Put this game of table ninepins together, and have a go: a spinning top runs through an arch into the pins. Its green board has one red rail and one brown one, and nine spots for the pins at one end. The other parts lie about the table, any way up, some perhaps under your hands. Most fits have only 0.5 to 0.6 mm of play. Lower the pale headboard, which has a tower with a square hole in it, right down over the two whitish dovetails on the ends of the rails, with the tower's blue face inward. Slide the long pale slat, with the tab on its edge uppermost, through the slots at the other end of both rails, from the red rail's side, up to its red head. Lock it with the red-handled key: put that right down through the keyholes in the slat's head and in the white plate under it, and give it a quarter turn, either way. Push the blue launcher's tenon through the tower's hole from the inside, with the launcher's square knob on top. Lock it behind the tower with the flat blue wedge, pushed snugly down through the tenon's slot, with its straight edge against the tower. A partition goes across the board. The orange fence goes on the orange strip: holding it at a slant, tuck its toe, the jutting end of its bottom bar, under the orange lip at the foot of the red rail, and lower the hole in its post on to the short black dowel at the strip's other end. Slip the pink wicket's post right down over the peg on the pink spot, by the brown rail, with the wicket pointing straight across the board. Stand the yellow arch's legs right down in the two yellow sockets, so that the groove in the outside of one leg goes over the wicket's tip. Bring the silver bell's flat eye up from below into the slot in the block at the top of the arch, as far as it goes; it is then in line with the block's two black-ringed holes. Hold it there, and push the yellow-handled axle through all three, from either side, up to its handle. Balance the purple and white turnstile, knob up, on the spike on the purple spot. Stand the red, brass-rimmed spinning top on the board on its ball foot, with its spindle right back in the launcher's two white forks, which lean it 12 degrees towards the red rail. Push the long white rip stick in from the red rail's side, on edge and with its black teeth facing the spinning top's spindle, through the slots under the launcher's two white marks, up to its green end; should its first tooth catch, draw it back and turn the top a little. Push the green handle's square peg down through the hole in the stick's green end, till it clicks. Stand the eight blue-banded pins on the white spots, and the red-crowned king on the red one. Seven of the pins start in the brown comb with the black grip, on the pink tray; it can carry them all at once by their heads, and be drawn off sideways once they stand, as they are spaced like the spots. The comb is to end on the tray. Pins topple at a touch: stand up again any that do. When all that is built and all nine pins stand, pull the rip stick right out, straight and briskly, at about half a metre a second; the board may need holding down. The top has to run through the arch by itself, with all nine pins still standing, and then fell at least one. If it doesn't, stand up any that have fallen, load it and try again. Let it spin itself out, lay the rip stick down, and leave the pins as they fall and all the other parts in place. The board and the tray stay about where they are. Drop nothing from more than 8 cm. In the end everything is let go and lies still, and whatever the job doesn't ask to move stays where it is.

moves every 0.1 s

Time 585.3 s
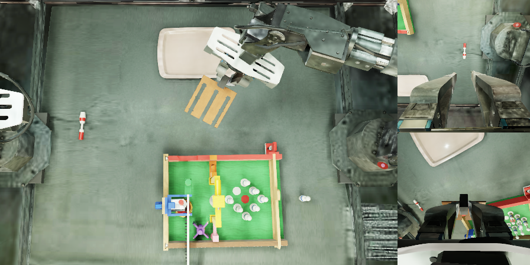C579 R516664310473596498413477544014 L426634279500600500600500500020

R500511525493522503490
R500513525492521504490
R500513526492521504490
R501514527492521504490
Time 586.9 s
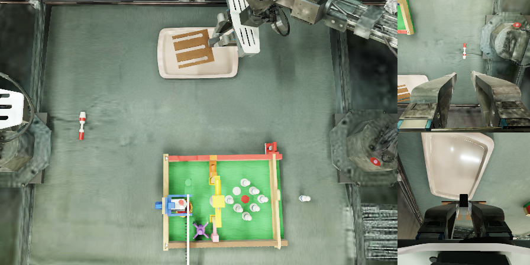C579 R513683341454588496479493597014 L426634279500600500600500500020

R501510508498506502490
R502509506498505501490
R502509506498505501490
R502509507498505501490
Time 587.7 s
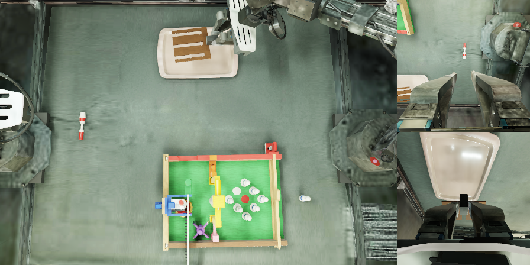C579 R512686344451587497486496599014 L426634279500600500600500500020

R503503501
R504502501
R503501501
R502501501
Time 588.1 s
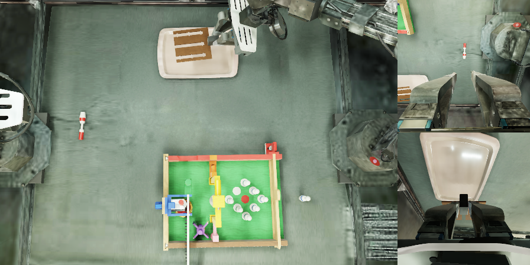C579 R512687344451587497487496599014 L426634279500600500600500500020

hold
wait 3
R501513504499503501490
R501527509498506501490
R502534511497508501490
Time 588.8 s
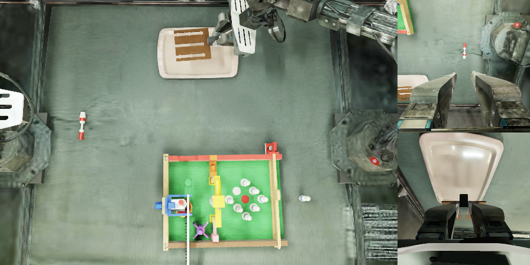C579 R513692346450586498491497600014 L426634279500600500600500500020

R502525507497505500490
R502522503498503500490
R501521500
R501522501
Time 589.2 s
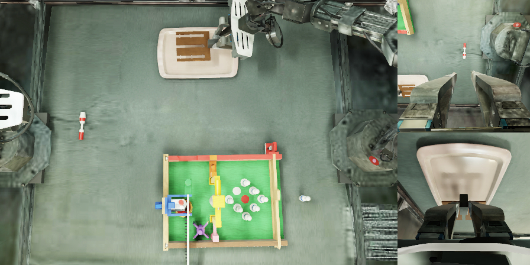C579 R513699347449586498495499600014 L426634279500600500600500500020

R501519501499502499490
R501513500
R501511499
R501511499
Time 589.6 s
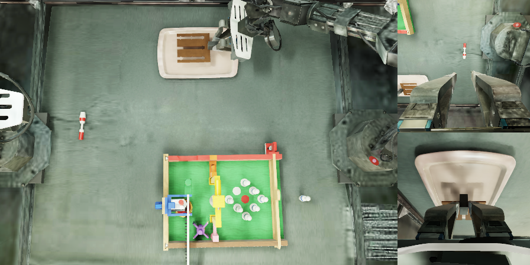C579 R513703348449586499496499600014 L426634279500600500600500500020

R500512498
R500512499
R500511499
R501511498
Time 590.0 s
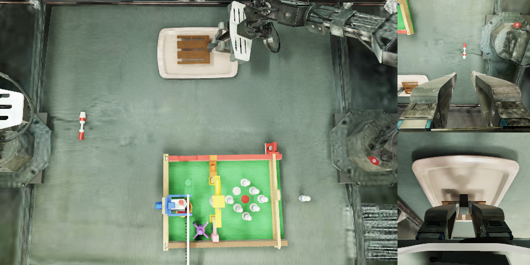C579 R513706348449586499497499600014 L426634279500600500600500500020

R501508498
R501506498
R500503498
R501504498
R501504498
R500503499
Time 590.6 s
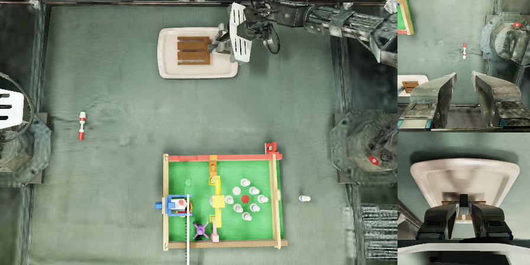C579 R513707348450586499497499600014 L426634279500600500600500500020

R500502499
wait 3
R500503499
R500505500
R500506500
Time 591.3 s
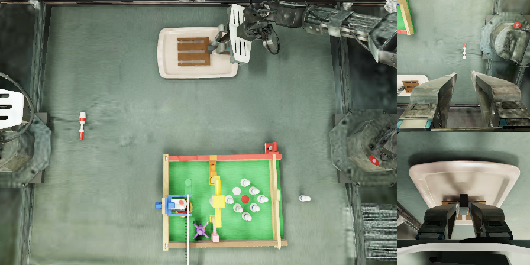C579 R513708348450587499497500600014 L426634279500600500600500500020

R500505500
R501504500
R500503500
R500503500
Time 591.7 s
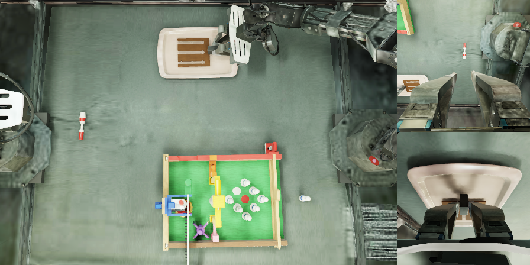C579 R513709348450587499497500600014 L426634279500600500600500500020

R500502500
R500501500
R500501500
hold
R501502500
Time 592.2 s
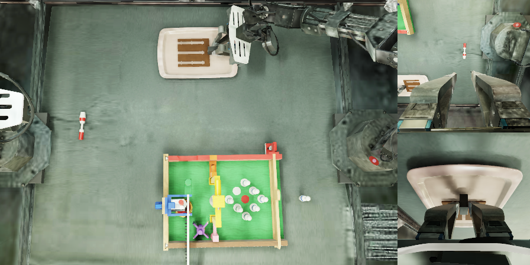C579 R513710348450587499497500600014 L426634279500600500600500500020

R501502500
R500502500
hold
hold
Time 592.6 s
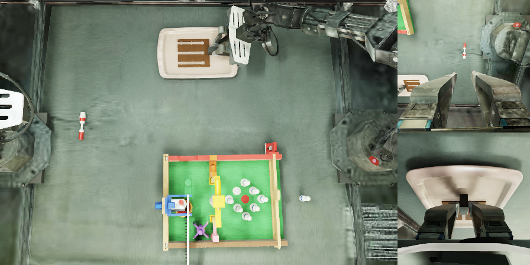C579 R513710348450586499497500600014 L426634279500600500600500500020

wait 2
R500501500500499500524
R501501500500499500524
R501500500500500500519
hold
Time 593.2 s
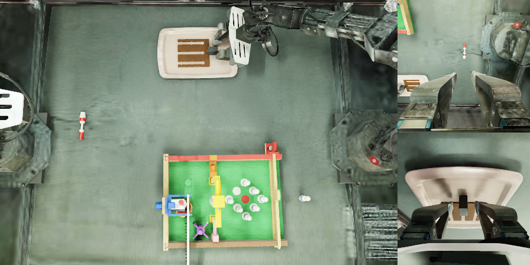C579 R513711348450587498496499600036 L426634279500600500600500500020

hold
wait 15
R503483501501500501500
R506465502
R505460482501494501500
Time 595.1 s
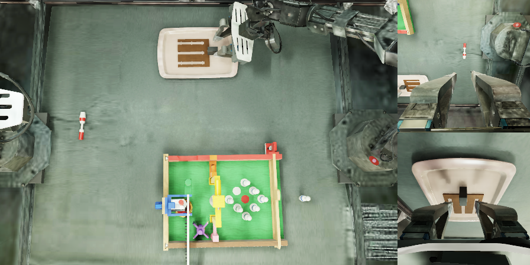C579 R515703347449586499496499600036 L426634279500600500600500500020

R501462462501488500500
R500474453501485499500
R499483451500485499500
R501488456500486499500
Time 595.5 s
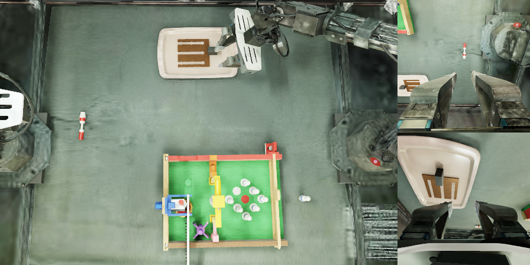C579 R515693333449586492481498598036 L426634279500600500600500500020

R504490458500486499500
R505492457501486498500
R506493456500485498500
R507493456500485498500
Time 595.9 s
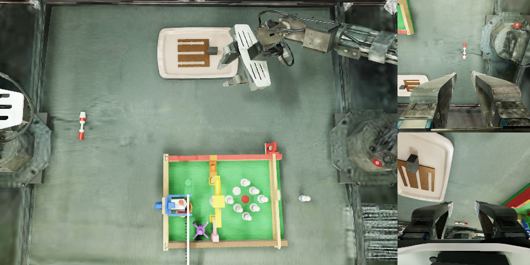C579 R518688319452586485466498594036 L426634279500600500600500500020

R509495457500485499500
R510497457500485498500
R512498457500485498500
R513498457500485498500
